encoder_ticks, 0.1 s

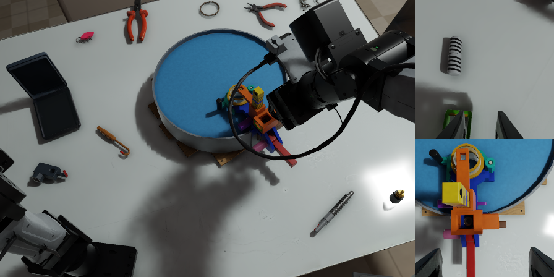R joints 39 88 72 -45 -3 -3, 290 -55 174, 35 33 -88, 69 -73 -1, 68. L joints 60 80 20 13 4 1, 166 567 37, 41 56 -72, 83 -55 4, 25. Camera -88 -1 737, 46 12 -88, 13 -99 -7
2493,3049,2867,1533,2019,2008,68,2735,2953,2276,2197,2099,2061,25

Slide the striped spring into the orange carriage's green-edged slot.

2493,3049,2867,1533,2019,2008,68,2764,2968,2302,2196,2095,2079,26
